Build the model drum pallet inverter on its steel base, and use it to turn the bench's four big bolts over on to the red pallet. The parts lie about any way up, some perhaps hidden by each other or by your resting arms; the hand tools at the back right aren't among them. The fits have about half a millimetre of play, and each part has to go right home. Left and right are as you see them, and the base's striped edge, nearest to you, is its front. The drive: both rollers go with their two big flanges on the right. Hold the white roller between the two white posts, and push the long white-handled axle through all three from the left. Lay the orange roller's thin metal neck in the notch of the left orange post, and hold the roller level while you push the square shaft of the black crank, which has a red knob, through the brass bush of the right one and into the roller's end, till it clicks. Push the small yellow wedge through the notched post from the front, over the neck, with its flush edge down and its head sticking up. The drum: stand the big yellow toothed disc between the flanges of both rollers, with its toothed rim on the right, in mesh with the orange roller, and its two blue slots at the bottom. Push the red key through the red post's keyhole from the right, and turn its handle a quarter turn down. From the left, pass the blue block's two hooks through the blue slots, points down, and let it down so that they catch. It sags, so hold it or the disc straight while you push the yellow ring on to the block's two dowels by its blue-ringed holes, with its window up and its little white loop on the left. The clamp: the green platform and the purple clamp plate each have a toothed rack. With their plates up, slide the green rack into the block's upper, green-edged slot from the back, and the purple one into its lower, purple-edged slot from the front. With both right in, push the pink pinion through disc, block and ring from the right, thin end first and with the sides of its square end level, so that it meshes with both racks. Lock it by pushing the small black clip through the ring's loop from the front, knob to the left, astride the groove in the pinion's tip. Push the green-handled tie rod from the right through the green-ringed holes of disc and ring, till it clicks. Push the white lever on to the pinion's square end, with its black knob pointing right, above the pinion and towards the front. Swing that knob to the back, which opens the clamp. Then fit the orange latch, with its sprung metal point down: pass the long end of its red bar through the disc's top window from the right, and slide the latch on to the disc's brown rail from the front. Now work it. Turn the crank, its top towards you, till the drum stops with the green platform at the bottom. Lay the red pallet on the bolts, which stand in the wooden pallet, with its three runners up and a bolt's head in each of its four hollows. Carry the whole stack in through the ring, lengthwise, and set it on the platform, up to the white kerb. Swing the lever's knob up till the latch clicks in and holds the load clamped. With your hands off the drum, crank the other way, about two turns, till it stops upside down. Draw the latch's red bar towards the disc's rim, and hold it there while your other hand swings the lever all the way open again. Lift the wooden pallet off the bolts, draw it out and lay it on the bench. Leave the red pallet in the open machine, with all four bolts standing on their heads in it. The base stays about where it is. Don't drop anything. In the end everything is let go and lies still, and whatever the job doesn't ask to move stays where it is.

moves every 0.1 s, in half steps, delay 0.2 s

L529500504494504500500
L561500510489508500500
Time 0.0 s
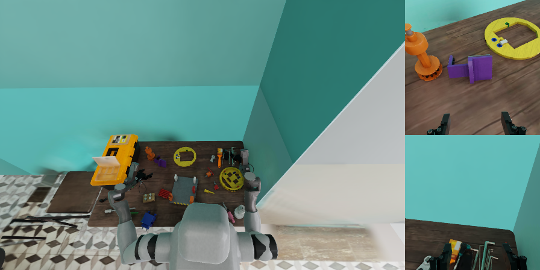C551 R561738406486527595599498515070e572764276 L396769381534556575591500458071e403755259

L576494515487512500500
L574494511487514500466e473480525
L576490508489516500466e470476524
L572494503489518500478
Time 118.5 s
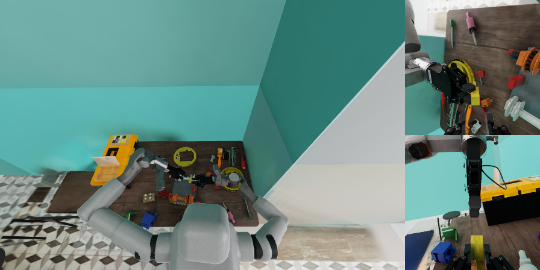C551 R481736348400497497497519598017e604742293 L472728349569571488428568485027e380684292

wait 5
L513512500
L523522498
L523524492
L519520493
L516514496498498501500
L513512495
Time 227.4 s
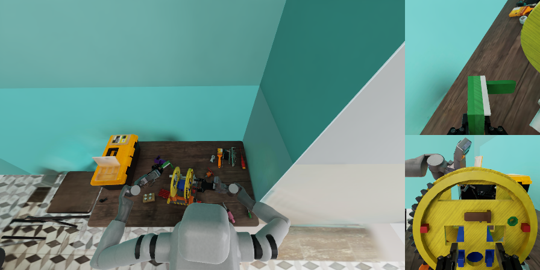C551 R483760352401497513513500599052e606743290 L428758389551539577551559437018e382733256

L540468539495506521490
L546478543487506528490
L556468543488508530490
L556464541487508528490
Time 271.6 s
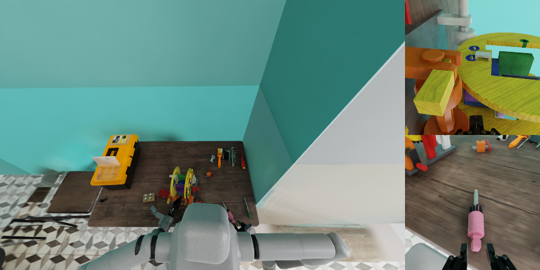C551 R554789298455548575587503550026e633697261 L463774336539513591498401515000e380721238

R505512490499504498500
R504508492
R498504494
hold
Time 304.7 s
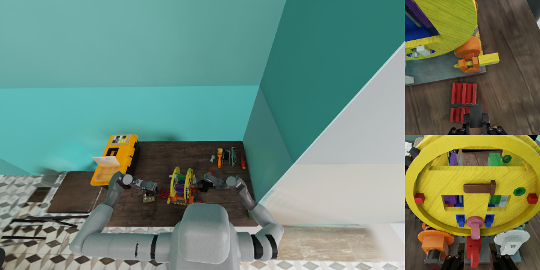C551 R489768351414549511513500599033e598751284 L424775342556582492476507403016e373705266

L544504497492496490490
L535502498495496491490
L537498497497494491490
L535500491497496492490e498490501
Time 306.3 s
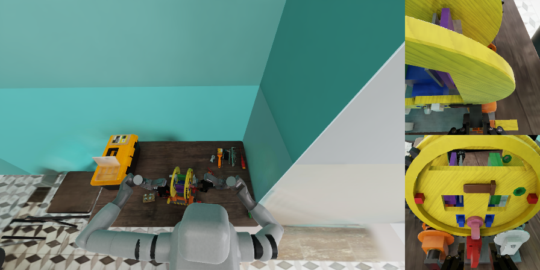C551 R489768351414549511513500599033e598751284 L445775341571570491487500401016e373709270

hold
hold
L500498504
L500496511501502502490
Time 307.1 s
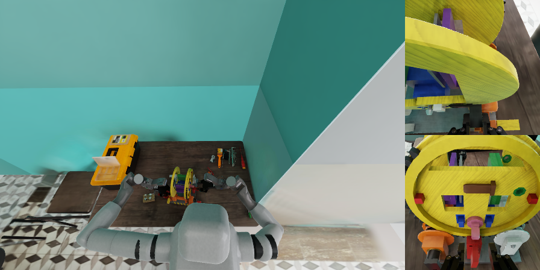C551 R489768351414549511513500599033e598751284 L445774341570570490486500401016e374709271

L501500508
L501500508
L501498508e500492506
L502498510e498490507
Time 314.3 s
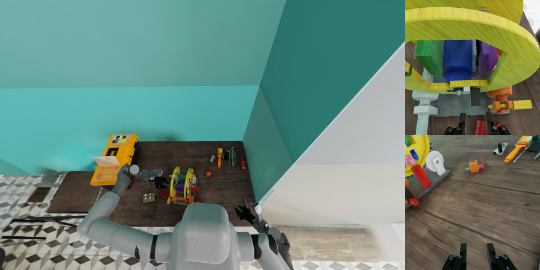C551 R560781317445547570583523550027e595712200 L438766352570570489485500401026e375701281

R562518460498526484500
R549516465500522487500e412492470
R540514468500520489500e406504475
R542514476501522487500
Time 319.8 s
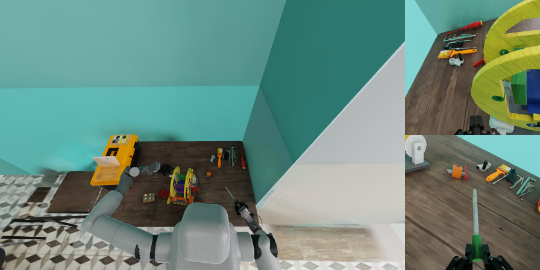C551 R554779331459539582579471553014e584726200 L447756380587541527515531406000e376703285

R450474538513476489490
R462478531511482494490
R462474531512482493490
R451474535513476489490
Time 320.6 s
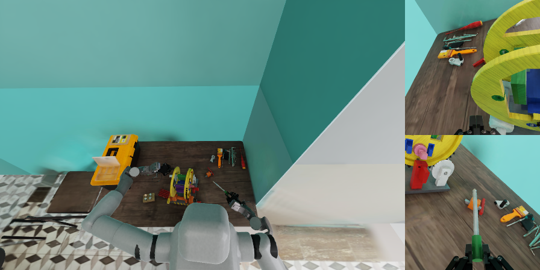C551 R539771342442534574559455567014e595739216 L447756380587541527515531406000e376703285

R464472530512482493490
R453472534513476489490
R464472530512482491490
R465472532512482493490
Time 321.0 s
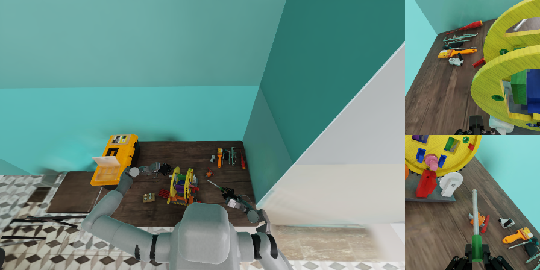C551 R530767348434534567544446571014e600744227 L447756380587541527515531406000e376703285

R454472536513476489490
R465472532512482491490
R466470530512484493490
R462474529510482492490
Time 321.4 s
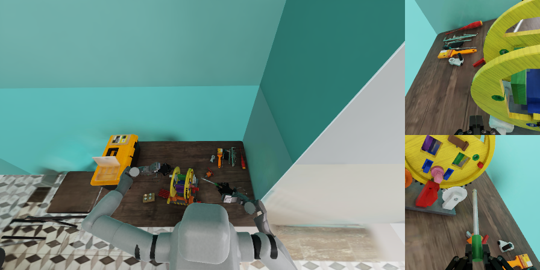C551 R523762354427533560531438572014e603749241 L447756380587541527515531406000e376703285

R464472530512482491490
R480480520509490495490
R482484515507492495490
R480486514505490496490
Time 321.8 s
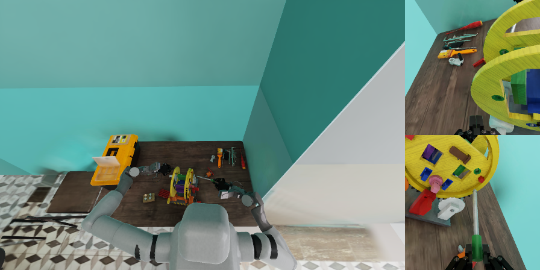C551 R517758359423534554521433571014e604752252 L447756380587541527515531406000e376703285

R482484515506490498490
R483486513506492498490
R484488510506494498490
R486488509506494498490
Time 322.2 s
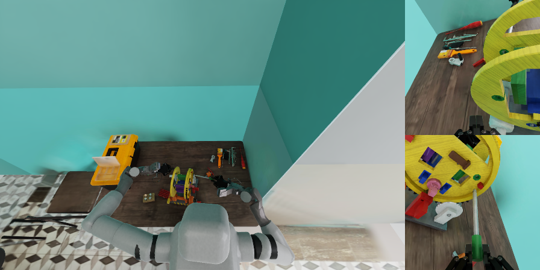C551 R514756361421535550514431570014e603752258 L447756380587541527515531406000e376703285

R486490509504494499490
R486490509504494499490
R490490508504494499490
R493494505
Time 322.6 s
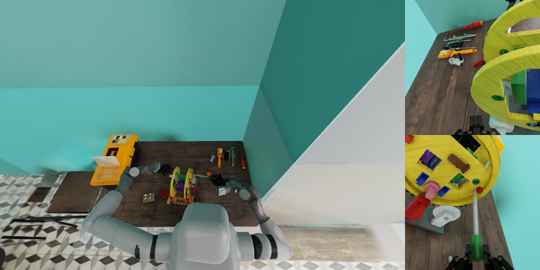C551 R511755363420535548511429569014e603753262 L447756380587541527515531406000e376703285

R496496501
R497496499
R497496499
R497496499
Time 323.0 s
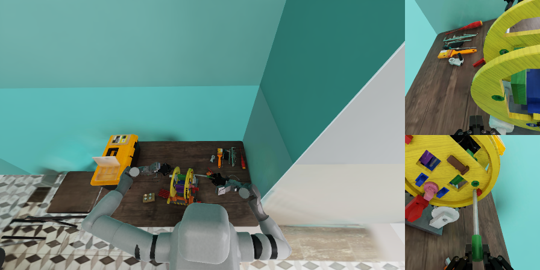C551 R511755363419535548509428569014e603753264 L447756380587541527515531406000e376703285

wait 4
R492496503
R486496503
R488498502
R492500501
R494500502
R494500502
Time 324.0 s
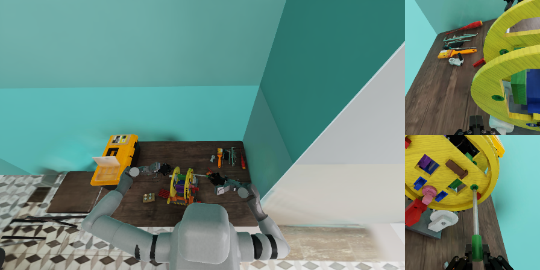C551 R509754364419534547509428569014e602754265 L447756380587541527515531406000e376703285

R494502502
R494502502
R494502502
R494502502
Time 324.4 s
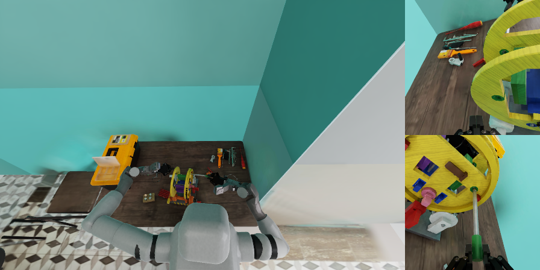C551 R507753364419534547509428569014e601754266 L447756380587541527515531406000e376703285

R494502502
R494502502
R494502502
R494502502
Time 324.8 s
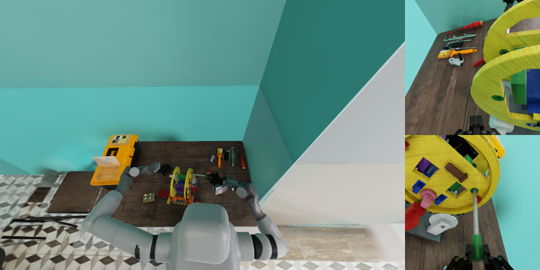C551 R506754364419535547509428569014e600755266 L447756380587541527515531406000e376703285

R494502502
R490500502
R486500503
R486500503
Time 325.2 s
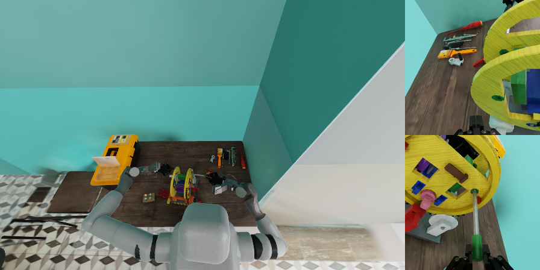C551 R505754364419535547509428569014e599755267 L447756380587541527515531406000e376703285

R486500503
R484500502
R486500503
R486500503
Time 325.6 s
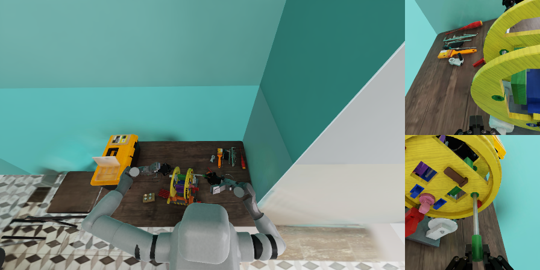C551 R502754365419535547509428569014e598756268 L447756380587541527515531406000e376703285

R486500503
R486500503
R486500503
R484500504
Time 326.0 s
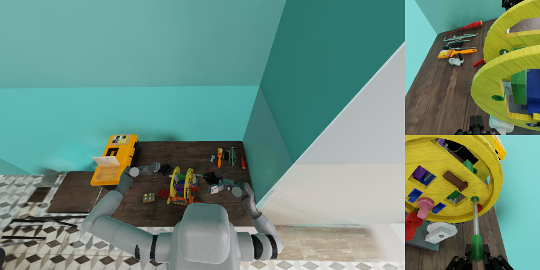C551 R500754365419535547509428569014e596757270 L447756380587541527515531406000e376703285

R486500503
R486500503
R486500503
R486500503
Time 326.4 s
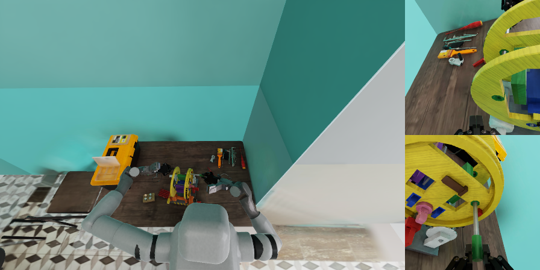C551 R497754365419535547509428569014e594758271 L447756380587541527515531406000e376703285

R486500503
R486500503
R486500503
R486500503
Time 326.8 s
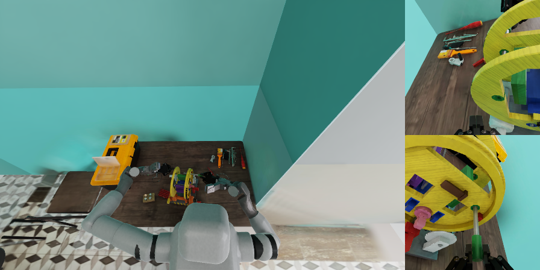C551 R494754366419535547509428569014e593758272 L447756380587541527515531406000e376703285

R486500503
R486500503
R486500503
R486500503
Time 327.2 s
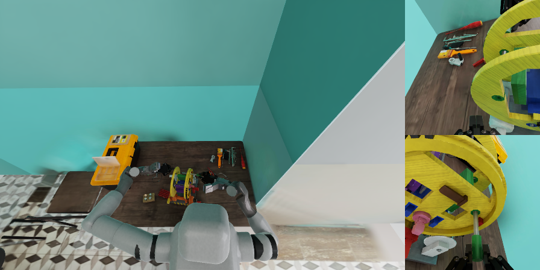C551 R492754366419535547509428569014e591759274 L447756380587541527515531406000e376703285

R486500503
R486500503
R484500504
R486500503
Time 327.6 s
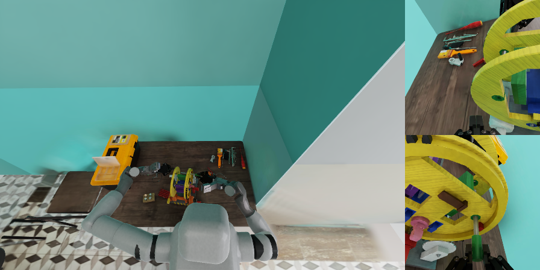C551 R489754366419535547509428569014e589759275 L447756380587541527515531406000e376703285

R488500502
R488500502
R490500502
R492500501
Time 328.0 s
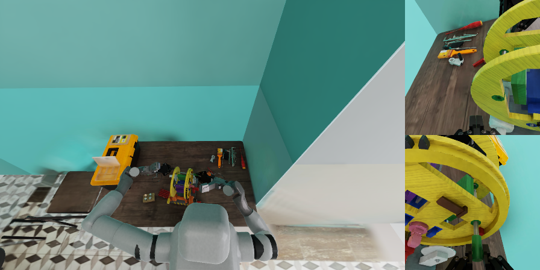C551 R487754367419535547509428569014e587760276 L447756380587541527515531406000e376703285

R492500503
R492500503
R492500503
R494500502
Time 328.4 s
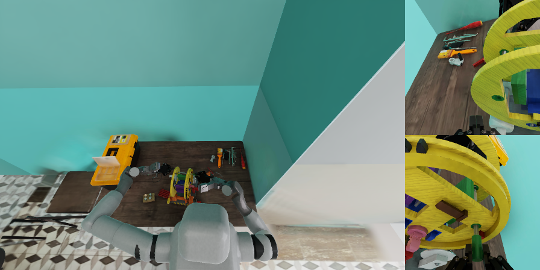C551 R485754367419535547509428569014e586760277 L447756380587541527515531406000e376703285

R494500502
R494500502
R492500503
R492500503
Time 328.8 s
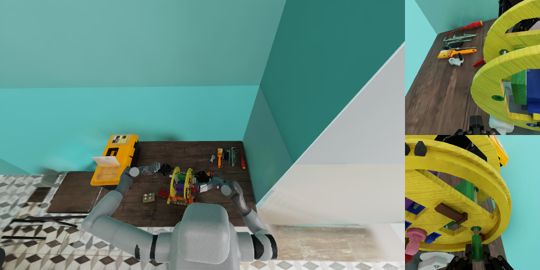C551 R484754367419535547509428569014e586760277 L447756380587541527515531406000e376703285

R494500502
R494500502
R494500502
R492502503
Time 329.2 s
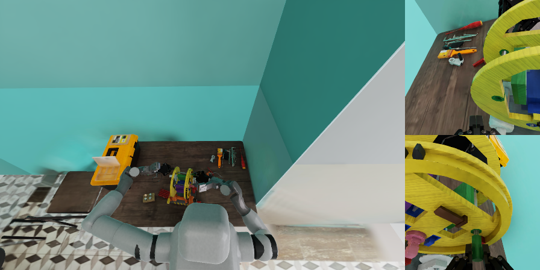C551 R483754367419535547509428569014e585760278 L447756380587541527515531406000e376703285

R492502503
R494500502
R494500502
R494502502
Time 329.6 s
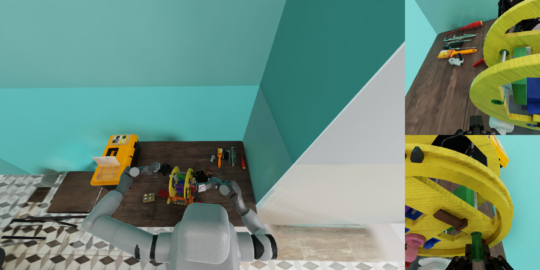C551 R482754367419535547509428569014e584761278 L447756380587541527515531406000e376703285

R494502502
R492500503
R492500503
R492502501e503496509
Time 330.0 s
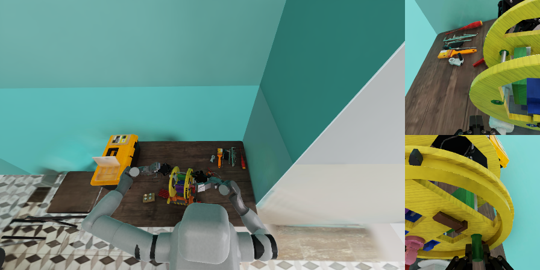C551 R481754368419535547509428569014e584761279 L447756380587541527515531406000e376703285

R500500500
R500500500
hold
hold
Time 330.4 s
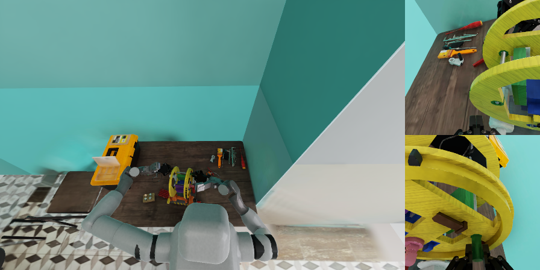C551 R481754368419535547509428569014e584760280 L447756380587541527515531406000e376703285

hold
L506500500
L512500498
L516502496499498498500
L516502496
L513502495
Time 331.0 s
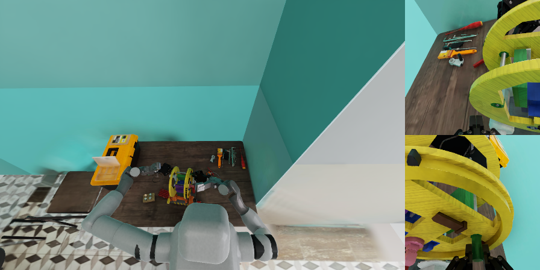C551 R481754368419535547509428569014e584760280 L449756380587540528515531406000e376703285

L511502496
L511502496
L513502495
L509502497
